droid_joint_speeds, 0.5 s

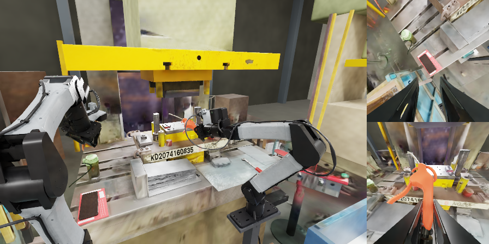R joints 19 55 40 0 12 4, 344 -229 282, 96 11 -25, 11 -99 -1, 21. L joints -11 76 98 -83 -1 25, 273 259 328, 49 -8 -87, -54 -81 -22, 41. Camera -398 179 584, 87 -39 -30, -41 -91 0

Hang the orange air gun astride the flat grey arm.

[0.12, 0.19, -0.21, 0.62, -0.48, -0.25, 1.00, -0.28, 0.03, 0.04, 0.04, -0.11, 0.22, 0.58]
